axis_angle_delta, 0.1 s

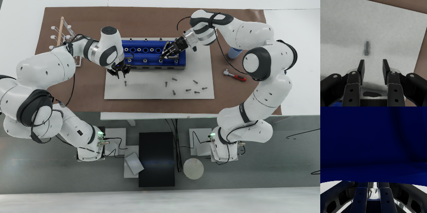R 436 -30 128, -42 83 -36, -89 -45 0, 12. L 331 216 86, -17 3 -98, -19 98 7, 33. Camera -181 -22 1149, 29 0 -96, 0 -100 0

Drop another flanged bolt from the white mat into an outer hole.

right position: 0.0 0.0 0.0; gripper: 0.0
left position: -1.1 -1.4 -2.4; rotation: -0.37 0.88 -0.30 11.4; gripper: 3.3
